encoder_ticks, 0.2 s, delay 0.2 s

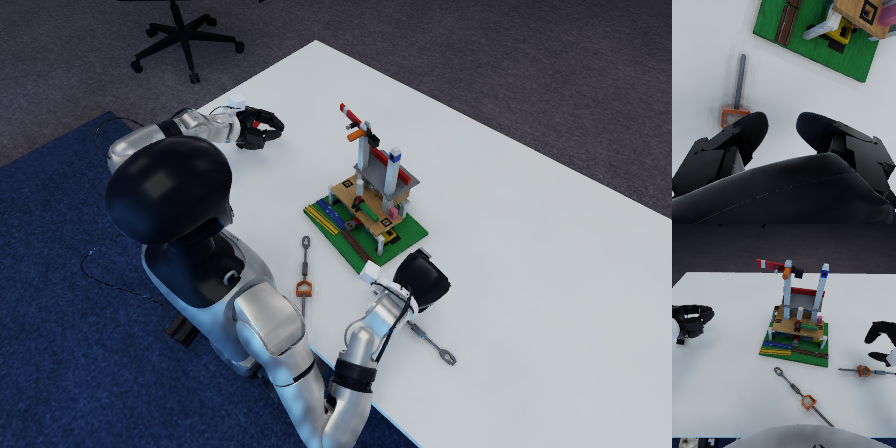R joints 14 -45 -9 -46 -38 28 26, 260 -208 101, 33 29 -90, 92 11 37, 23, tips -13 68 129, -13 99 126, -49 43 59. L joints -32 78 -37 5 -85 27 18, 360 242 128, 49 -84 -22, 81 53 -24, 18, tips 6 69 125, 7 94 131, 46 40 57. Camera -106 -358 794, 43 39 -81, 67 -74 0
2206,1538,1942,1528,1615,2364,2344,23,-13,68,129,-13,99,126,-49,43,59,1687,2940,1630,2102,1077,2352,2254,18,6,69,125,7,94,131,46,40,57

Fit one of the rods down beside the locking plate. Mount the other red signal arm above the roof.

2257,1508,1849,1660,1693,2300,2404,29,-13,68,128,-13,99,126,-49,43,59,1712,2986,1610,2088,1087,2390,2366,24,6,70,125,7,93,131,46,40,57
